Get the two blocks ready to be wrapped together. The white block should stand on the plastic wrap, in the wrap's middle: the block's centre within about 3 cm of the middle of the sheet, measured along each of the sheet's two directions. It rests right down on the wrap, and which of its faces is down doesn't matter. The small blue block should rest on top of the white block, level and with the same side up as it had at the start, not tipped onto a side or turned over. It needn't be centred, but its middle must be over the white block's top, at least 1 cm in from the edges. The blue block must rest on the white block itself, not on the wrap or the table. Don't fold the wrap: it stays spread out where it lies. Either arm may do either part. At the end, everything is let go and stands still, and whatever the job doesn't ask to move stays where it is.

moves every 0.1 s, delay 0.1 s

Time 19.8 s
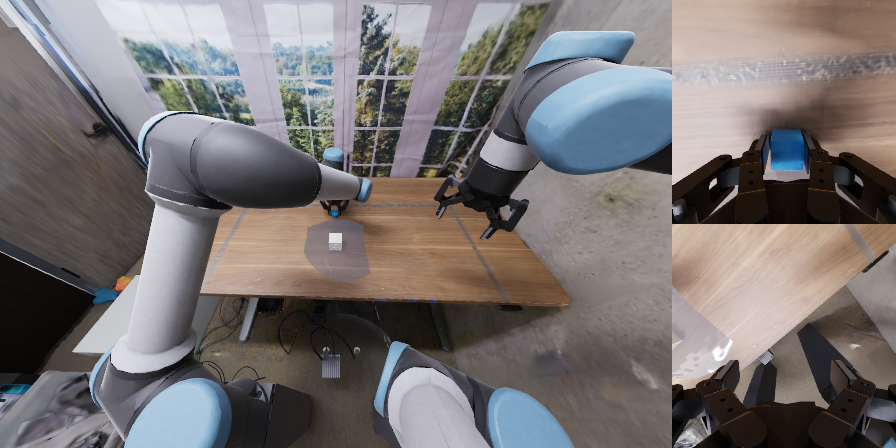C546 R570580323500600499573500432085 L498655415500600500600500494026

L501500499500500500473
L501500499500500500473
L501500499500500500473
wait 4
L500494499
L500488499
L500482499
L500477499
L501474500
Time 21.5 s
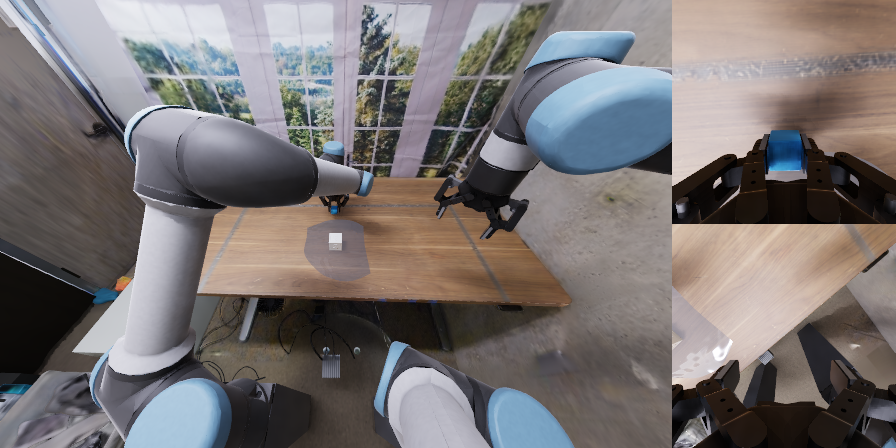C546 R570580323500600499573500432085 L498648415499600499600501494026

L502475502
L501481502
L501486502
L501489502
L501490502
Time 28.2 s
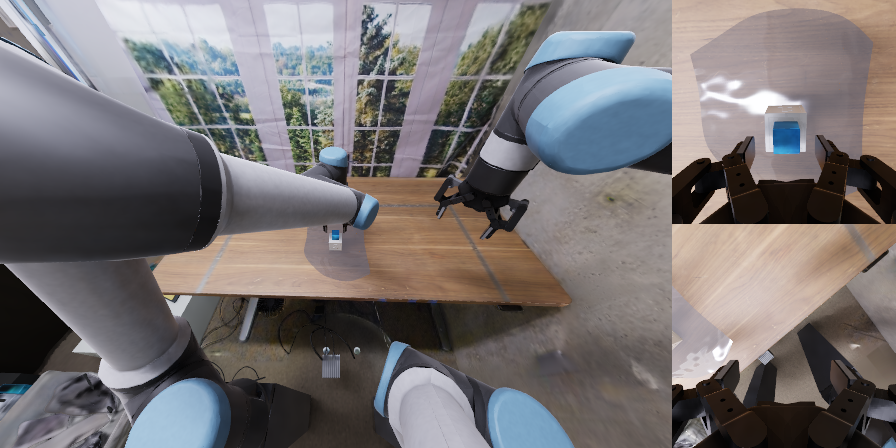C546 R570580323500600499573500432085 L499633370500600499600500498058

L500473500
L500472500
L501473500
L501479500
L500485500
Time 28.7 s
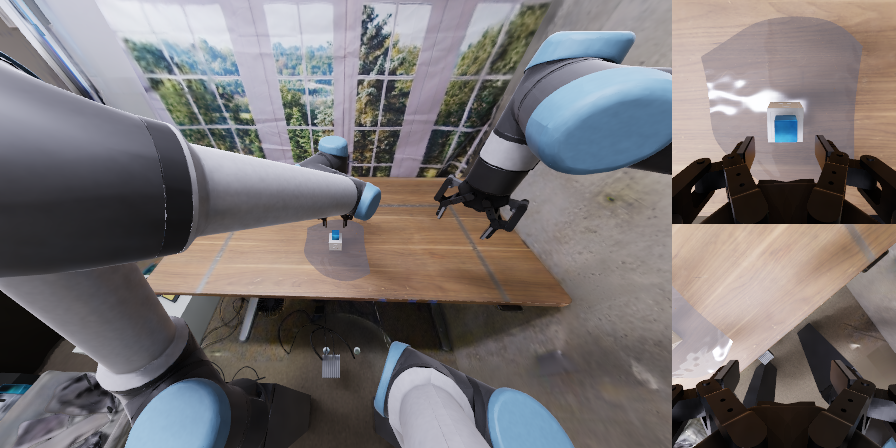C546 R570580323500600499573500432085 L499626370500600499600500498058

L500491500
L500494500
L500496500
L500497500
L500498500
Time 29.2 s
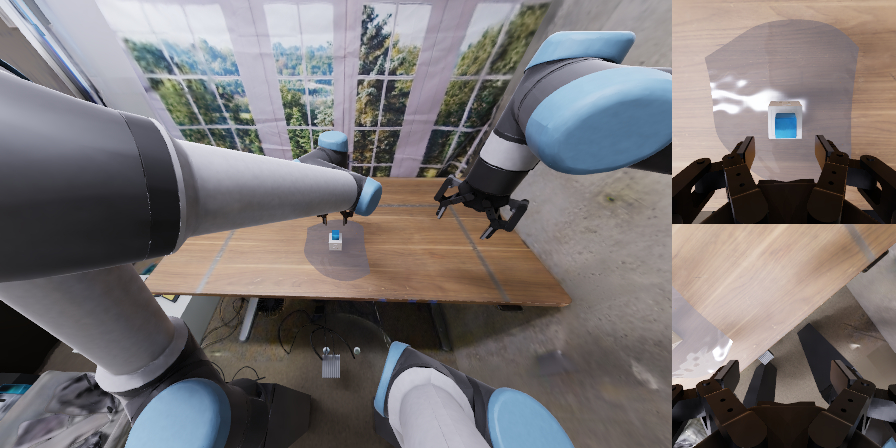C546 R570580323500600499573500432085 L499624370500600500600500498058

hold
hold
hold
hold
hold
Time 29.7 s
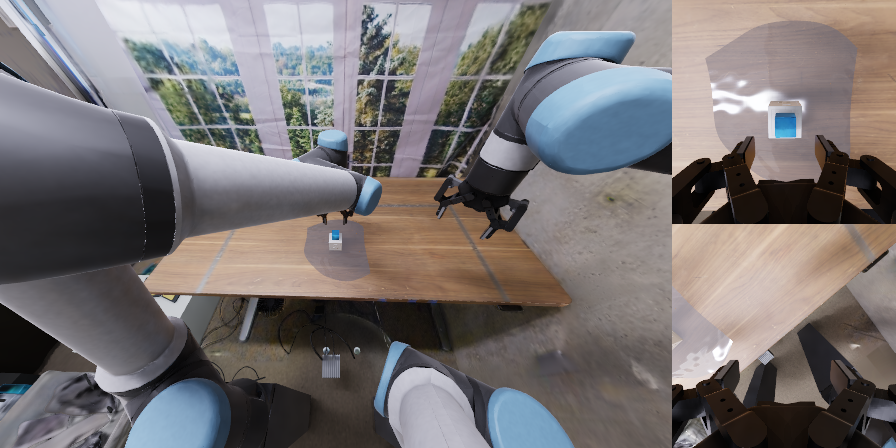C546 R570580323500600499573500432085 L499623370501600500600499498058

hold
hold
hold
hold
hold
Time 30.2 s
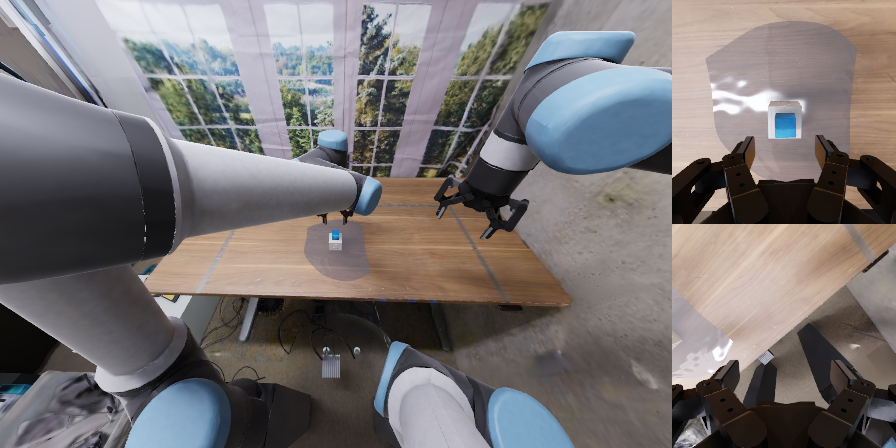C546 R570580323500600499573500432085 L499623370501600500600499498058

hold
hold
hold
hold
hold
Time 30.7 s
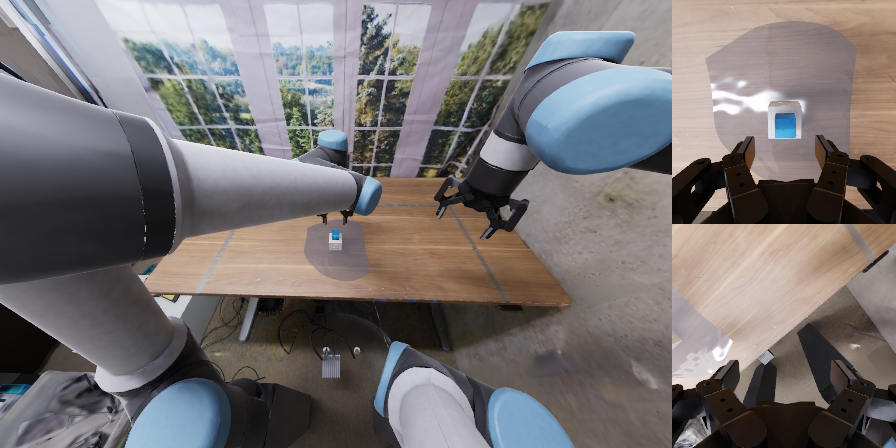C546 R570580323500600499573500432085 L499623370501600500600499498058

done
